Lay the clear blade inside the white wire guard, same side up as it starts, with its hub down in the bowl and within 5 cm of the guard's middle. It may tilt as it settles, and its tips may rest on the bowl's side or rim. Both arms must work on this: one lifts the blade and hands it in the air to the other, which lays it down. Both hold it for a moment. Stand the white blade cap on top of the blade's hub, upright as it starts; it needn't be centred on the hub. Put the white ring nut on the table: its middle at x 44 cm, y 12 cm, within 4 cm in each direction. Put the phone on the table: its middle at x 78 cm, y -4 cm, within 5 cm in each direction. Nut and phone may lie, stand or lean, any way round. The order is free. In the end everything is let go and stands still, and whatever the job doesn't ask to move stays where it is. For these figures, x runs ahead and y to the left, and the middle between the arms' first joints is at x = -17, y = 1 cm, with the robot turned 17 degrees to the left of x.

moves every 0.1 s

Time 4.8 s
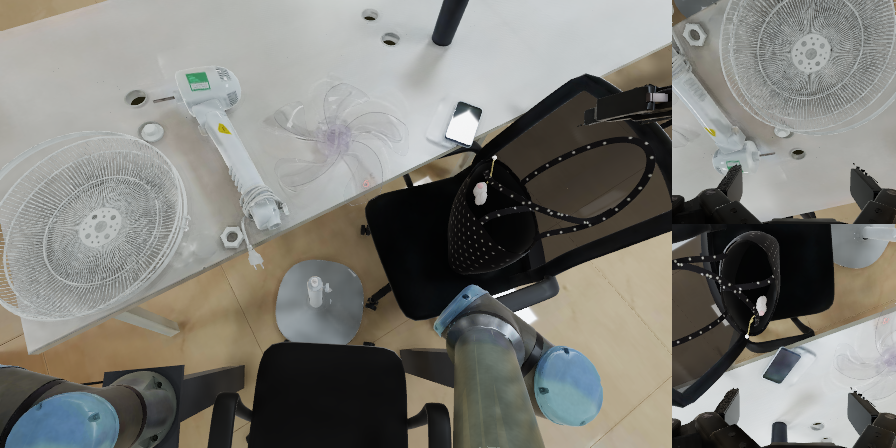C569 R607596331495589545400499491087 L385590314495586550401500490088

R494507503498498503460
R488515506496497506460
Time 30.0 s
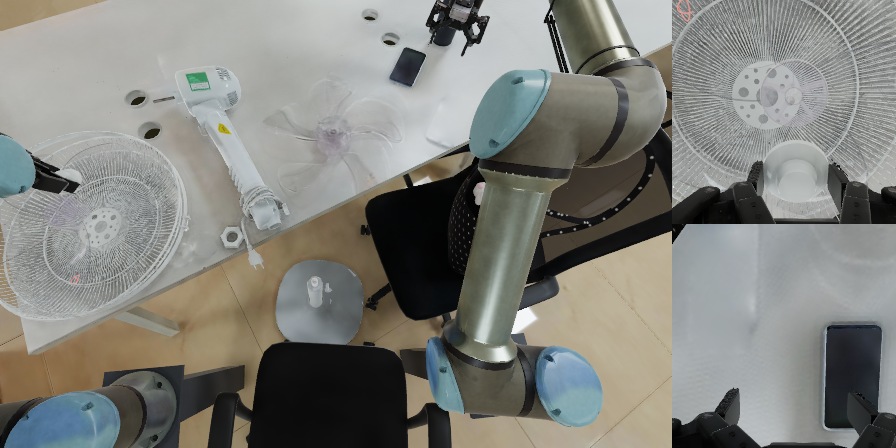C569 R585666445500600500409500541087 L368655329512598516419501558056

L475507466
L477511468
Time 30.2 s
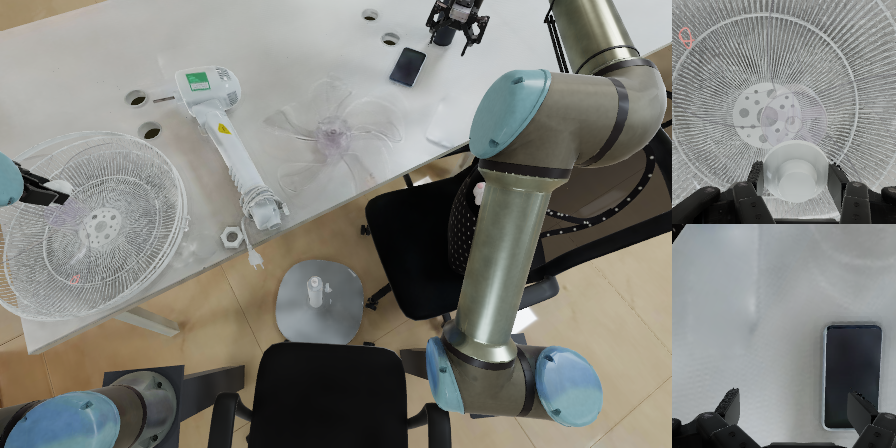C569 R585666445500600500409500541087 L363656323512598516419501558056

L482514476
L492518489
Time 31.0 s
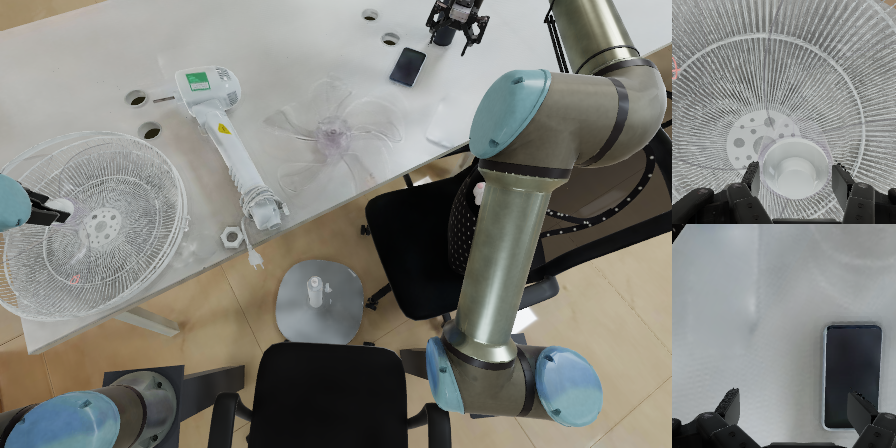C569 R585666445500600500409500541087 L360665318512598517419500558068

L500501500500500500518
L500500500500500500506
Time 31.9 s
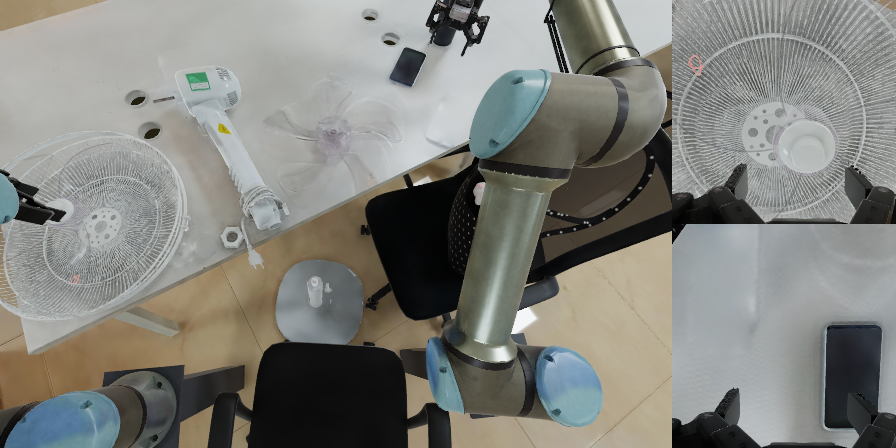C569 R585666445500600500409500541087 L365656317512598516422500562081

L554494497498515503500
L567505496497518504500
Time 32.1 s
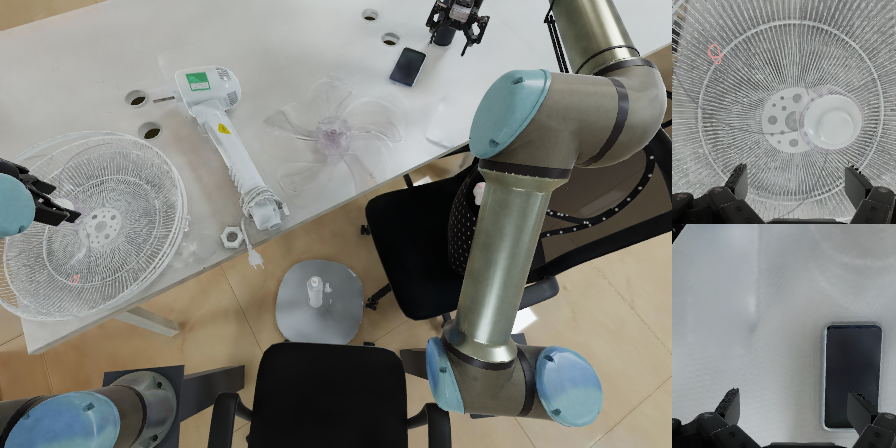C569 R585666445500600500409500541087 L375656317511599513428499570081

L570507496497519504500
L573508496498520505500
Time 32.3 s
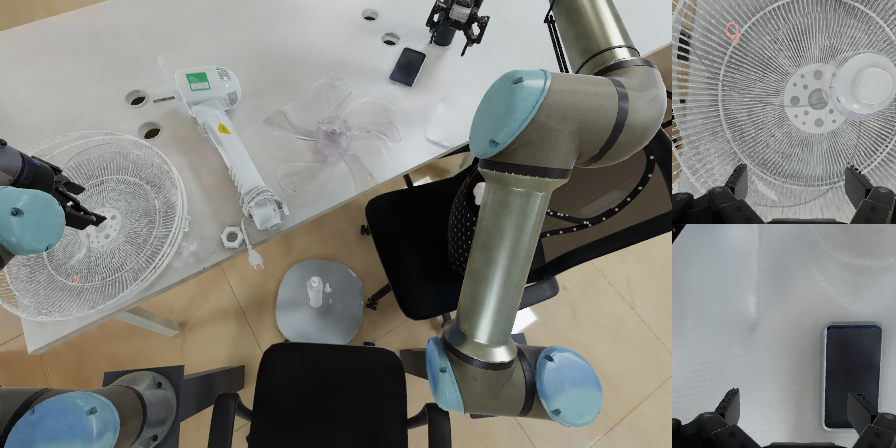C569 R585666445500600500409500541087 L388657316510599510437499578081

L572508495498520505500
L572508495498519505500
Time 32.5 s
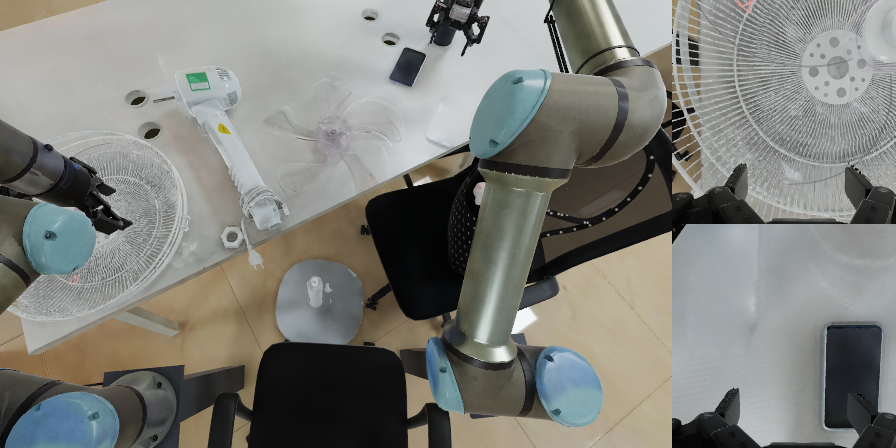C569 R585666445500600500409500541087 L401658315508599508448498585081

L572509495497519504500
L572509496497519504500
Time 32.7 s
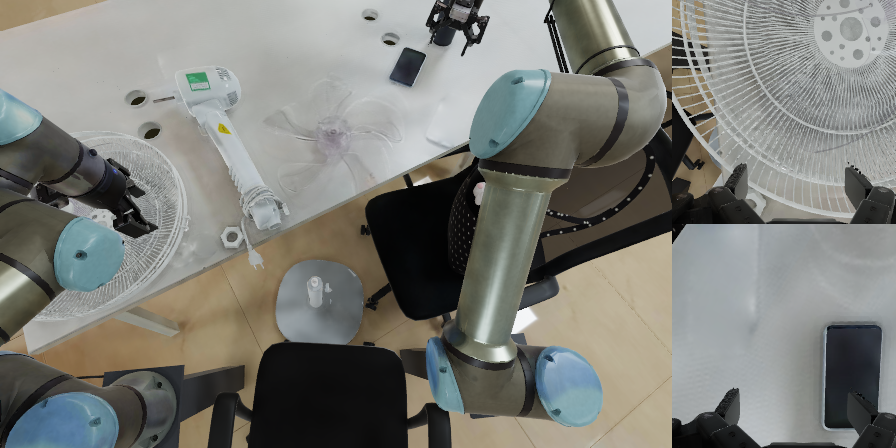C569 R585666445500600500409500541087 L414660314506600505458498591081

L571509496497519505500
L569510496498519505500
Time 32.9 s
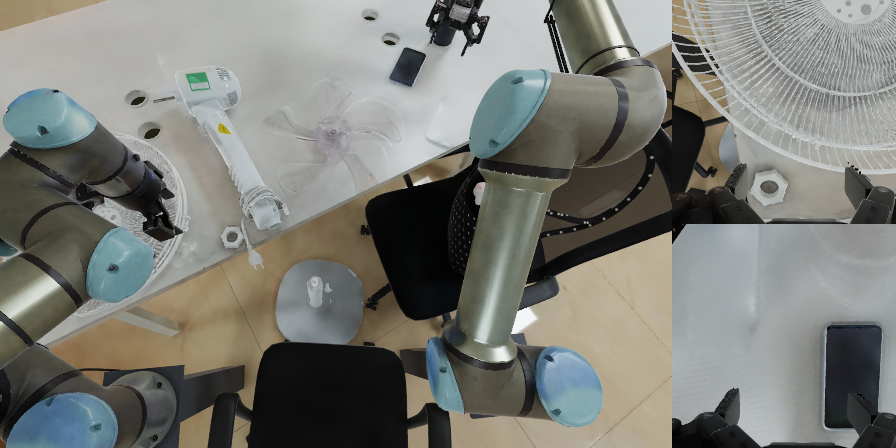C569 R585666445500600500409500541087 L427661314504600503470499595081

L566512496498518504500
L551523497498514503500
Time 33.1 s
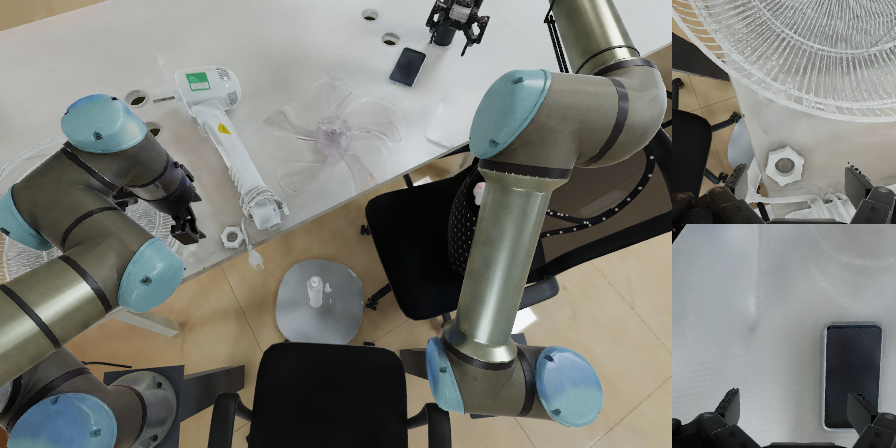C569 R585666445500600500409500541087 L438664313502600501480499598081

L537531499498510502500
L518535499499505501500
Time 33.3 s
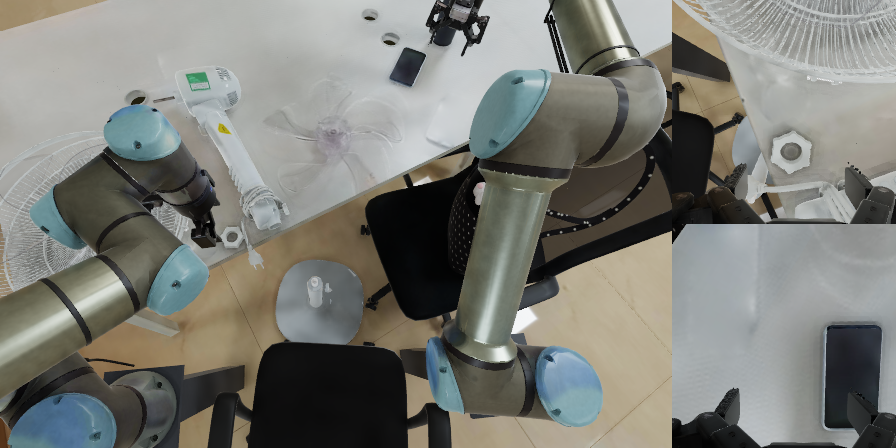C569 R585666445500600500409500541087 L444670313500600500486500599081

L509531499
L502518499
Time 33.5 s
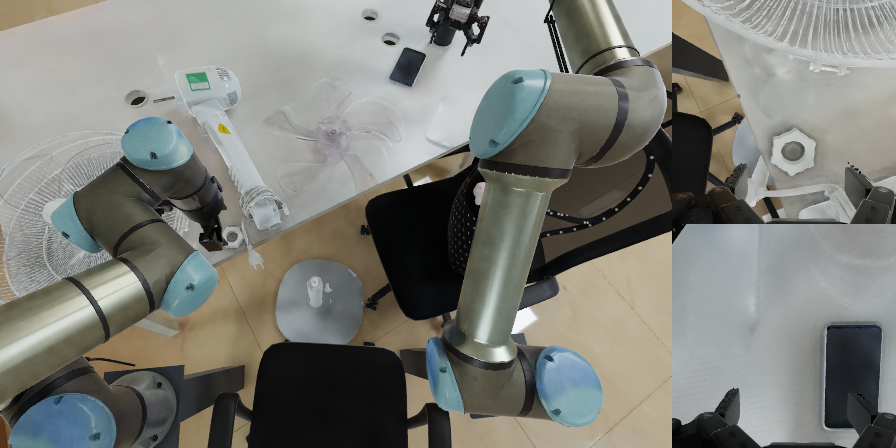C569 R585666445500600500409500541087 L445675313500600500487500599081

L501508500
hold
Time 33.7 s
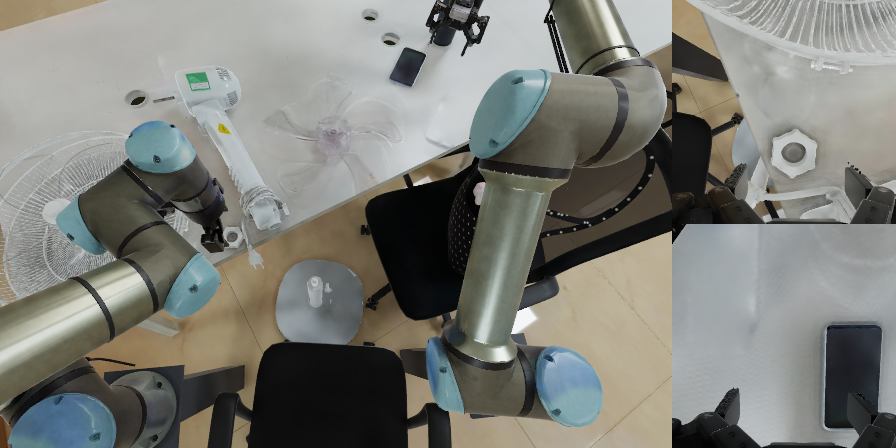C569 R585666445500600500409500541087 L445676313500600500487500599081

hold
L500508500
L500516501
